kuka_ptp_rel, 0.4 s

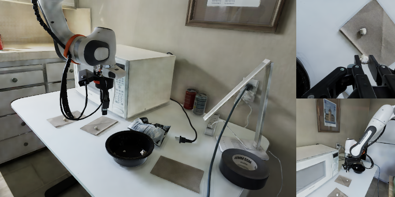R joints 0 15 10 -136 -4 152 42, 500 102 100, 0 2 -100, 49 87 2, 19. Camera 60 -517 471, 71 60 -37, 67 -74 8

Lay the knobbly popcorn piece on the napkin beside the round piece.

PTP_REL {A1 3.88, A2 6.09, A3 -1.25, A4 4.13, A5 -1.12, A6 1.87, A7 8.53}
